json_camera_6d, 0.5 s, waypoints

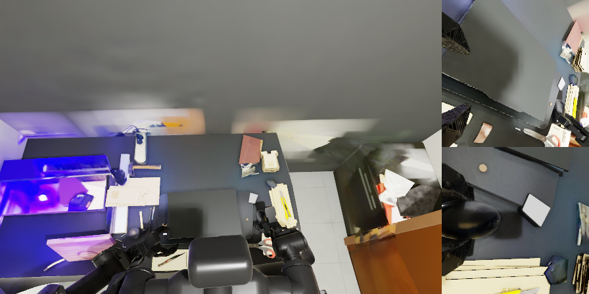R 228 392 1424, -12 -3 99, 97 -23 11, 54. L -224 437 1297, 61 -6 79, 55 75 -36, 75. Camera 1467, 0 -43 -90
{"right": {"position": [0.228, 0.392, 1.424], "rotation": [-0.223, -0.973, -0.057, 0.968, -0.228, 0.107], "gripper": 0.054}, "left": {"position": [-0.224, 0.437, 1.297], "rotation": [0.578, -0.654, -0.488, 0.547, 0.754, -0.363], "gripper": 0.075}}

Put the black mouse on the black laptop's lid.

{"right": {"position": [0.228, 0.392, 1.424], "rotation": [-0.223, -0.973, -0.057, 0.968, -0.228, 0.107], "gripper": 0.042}, "left": {"position": [-0.222, 0.433, 1.296], "rotation": [0.572, -0.652, -0.498, 0.547, 0.756, -0.360], "gripper": 0.075}}
